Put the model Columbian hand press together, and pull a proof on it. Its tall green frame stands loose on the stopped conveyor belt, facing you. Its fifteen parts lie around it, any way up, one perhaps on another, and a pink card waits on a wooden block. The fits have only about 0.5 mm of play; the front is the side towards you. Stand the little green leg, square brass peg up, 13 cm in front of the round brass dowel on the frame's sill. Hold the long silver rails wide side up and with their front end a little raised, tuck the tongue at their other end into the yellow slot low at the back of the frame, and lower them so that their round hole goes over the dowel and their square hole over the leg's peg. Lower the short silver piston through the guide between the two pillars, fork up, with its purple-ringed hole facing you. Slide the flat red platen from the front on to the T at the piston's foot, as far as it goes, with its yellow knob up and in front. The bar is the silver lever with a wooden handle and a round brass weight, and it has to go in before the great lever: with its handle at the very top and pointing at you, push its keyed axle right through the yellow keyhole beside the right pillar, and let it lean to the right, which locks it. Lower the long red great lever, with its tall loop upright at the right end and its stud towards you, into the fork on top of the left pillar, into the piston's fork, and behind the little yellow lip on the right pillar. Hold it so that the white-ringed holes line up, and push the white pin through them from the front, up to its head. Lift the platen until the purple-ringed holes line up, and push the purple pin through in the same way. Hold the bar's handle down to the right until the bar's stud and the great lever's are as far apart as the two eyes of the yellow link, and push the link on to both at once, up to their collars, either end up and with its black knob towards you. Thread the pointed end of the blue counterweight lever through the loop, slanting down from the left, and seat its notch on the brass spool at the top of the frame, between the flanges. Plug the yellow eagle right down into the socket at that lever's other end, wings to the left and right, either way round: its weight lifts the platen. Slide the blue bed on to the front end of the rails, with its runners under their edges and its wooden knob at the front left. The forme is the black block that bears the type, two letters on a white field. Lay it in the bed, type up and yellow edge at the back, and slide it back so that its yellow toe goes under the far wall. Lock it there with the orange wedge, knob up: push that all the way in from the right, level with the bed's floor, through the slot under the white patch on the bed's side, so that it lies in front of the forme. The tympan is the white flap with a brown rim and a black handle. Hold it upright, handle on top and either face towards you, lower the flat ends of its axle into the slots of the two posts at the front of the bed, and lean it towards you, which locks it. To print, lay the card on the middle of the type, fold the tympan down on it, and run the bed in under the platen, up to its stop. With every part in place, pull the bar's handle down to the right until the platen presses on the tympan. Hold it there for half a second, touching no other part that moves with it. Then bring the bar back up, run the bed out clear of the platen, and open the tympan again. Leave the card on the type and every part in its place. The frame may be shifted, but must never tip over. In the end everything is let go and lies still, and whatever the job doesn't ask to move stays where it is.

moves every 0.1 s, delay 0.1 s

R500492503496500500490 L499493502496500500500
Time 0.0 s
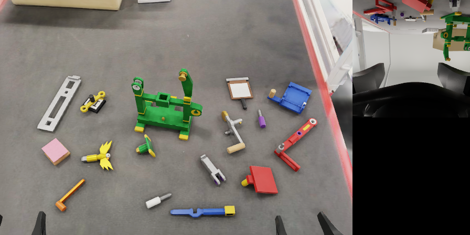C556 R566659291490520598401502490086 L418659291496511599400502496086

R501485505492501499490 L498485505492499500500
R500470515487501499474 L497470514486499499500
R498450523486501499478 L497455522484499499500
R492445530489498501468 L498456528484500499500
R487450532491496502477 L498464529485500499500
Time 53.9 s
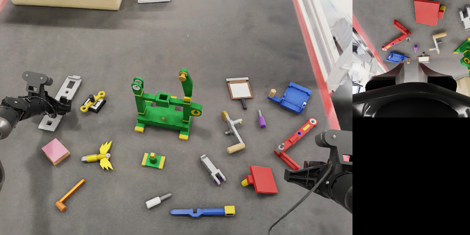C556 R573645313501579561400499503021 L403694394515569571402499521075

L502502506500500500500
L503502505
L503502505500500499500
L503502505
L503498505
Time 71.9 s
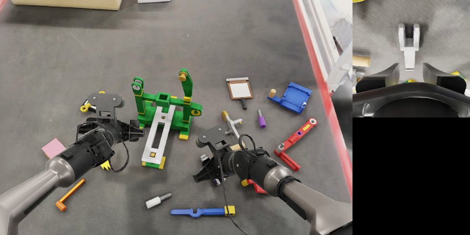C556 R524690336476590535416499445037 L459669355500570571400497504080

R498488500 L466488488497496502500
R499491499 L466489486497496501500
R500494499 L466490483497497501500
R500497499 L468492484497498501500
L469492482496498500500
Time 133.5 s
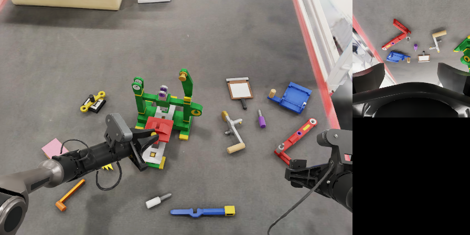C556 R573645313501579561400498504085 L487673349581525553445501584015

hold
L501504504500500501490
L501507508499501502490
L502508510
L501510510
L501511509
L500510509498499501490
L500510509
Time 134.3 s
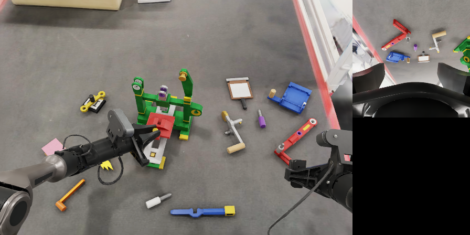C556 R573645313501579561400498504085 L488673353582524552446500584015

L500509510
L500508509
L499507507
L499507504
L499507502
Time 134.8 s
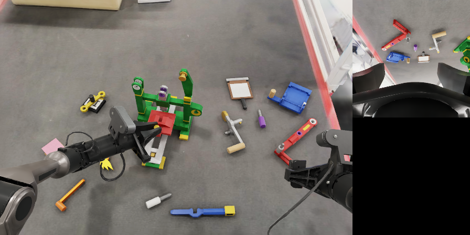C556 R573645313501579561400498504085 L488674355582524553446500584015

L499507501
L499507501
L499507501
L499506501
L500503500
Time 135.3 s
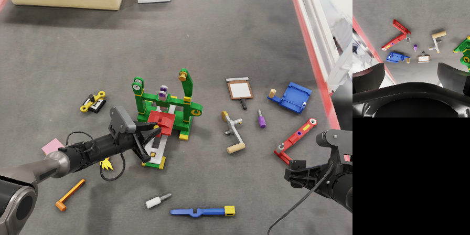C556 R573645313501579561400498504085 L488675356581525553445500584015

hold
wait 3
L501499502501500499490
L501499505
L501499508
L502498509
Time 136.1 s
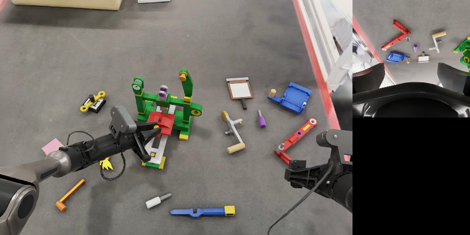C556 R573645313501579561400498504085 L488676357581526553445500584015

L501498508
L501498508
L501496508
L500495507
L500494506
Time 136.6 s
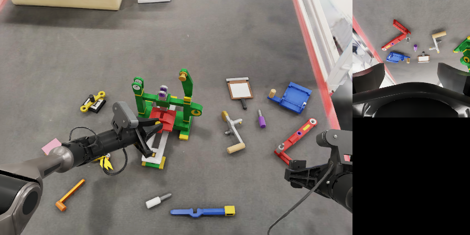C556 R573645313501579561400498504085 L489676360581526553445501584015

L500495504
L500495503
L499495502
L499495502
L499495502
L499495502
L499496502
L499496501
L499496501
L500497501
L500497501
L500497501
L500497500
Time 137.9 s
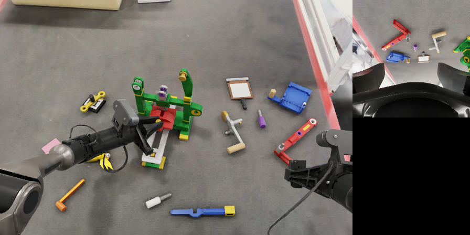C556 R573645313501579561400498504085 L489675361581526553445501584015

L500498500
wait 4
L500502501499500501490
L500505501498500502490
L499505501
L500505502
L500504503
L500503505
L500504505
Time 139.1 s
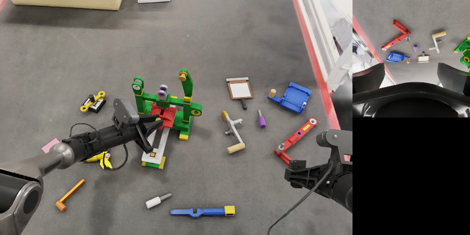C556 R573645313501579561400498504085 L489674362581526553445501583015

L500505505
L500506505
L500507506500500502490
L501507507
L501507508
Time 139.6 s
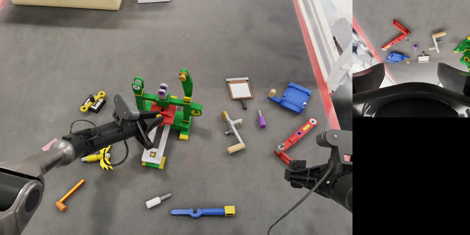C556 R573645313501579561400498504085 L490673364581526553445501584015

L501507509
L501508508
L501508508
L501506507
L501503506499500500490
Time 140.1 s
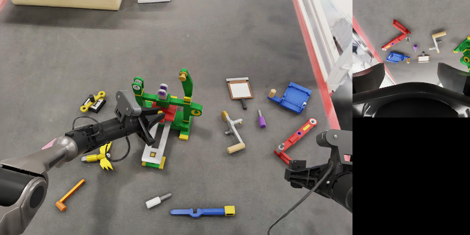C556 R573645313501579561400498504085 L490674368581525553445500584015

L501502505
L501502504
L500500500
hold
hold
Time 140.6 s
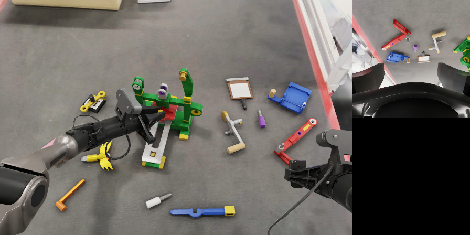C556 R573645313501579561400498504085 L491673368581525552446501584015

hold
L499509499499500502514
L498517498497500503509
L498516498497500503506
L498514499497499503500
L493508494498500502500
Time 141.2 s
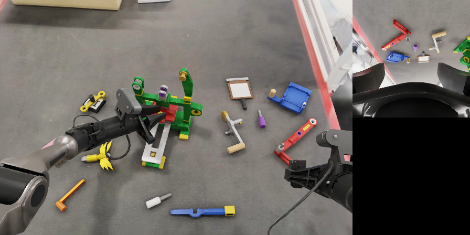C556 R573645313501579561400498504085 L491673368581525552446501584023

L488503489499501501500
L483504481
L480508474498502502500
L495516467496503502514
L511522463494504502514
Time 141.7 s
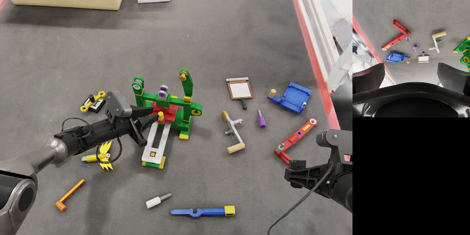C556 R573645313501579561400498504085 L484671363581524553445501584030

L518523466494505502506
L527526467492505504500
L531528469490504505500
L530529471489503507500
L532532477489503509500
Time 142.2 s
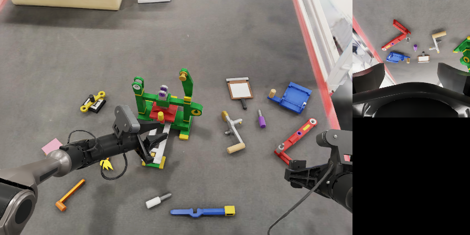C556 R573645313501579561400498504085 L494674351584530546451504587037

L534533483489503510500
L536533486490503511500
L539532491493504511500
L540532495495504512500
L537530497496503511500
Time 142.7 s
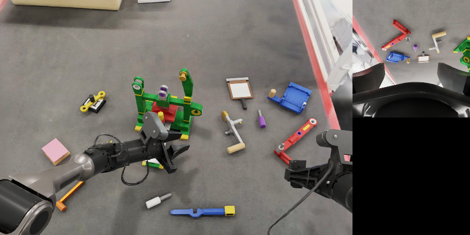C556 R573645313501579561400498504085 L510679346583539540455506589037

L537529499499503511500
L537529502501503511500
L535528503502503510500
L524526502501501509500
L519524501501500508500
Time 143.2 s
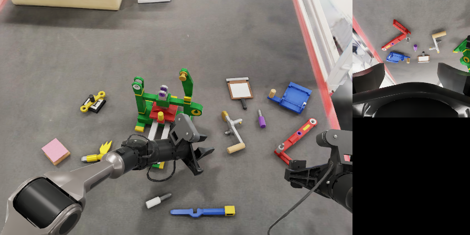C556 R573645313501579561400498504085 L526683346582544536460500592037

L516522501501500508500
L515521501501500507500
L512520501501500507500
L510519500501500507500
L507518501501499507500
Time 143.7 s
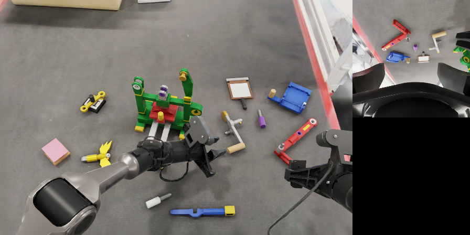C556 R573645313501579561400498504085 L533685347582544535462498592037

L506517501501499507500
L505517502501499506500
L505516502501498506500
L503516502501498506500
L501515502500498506500
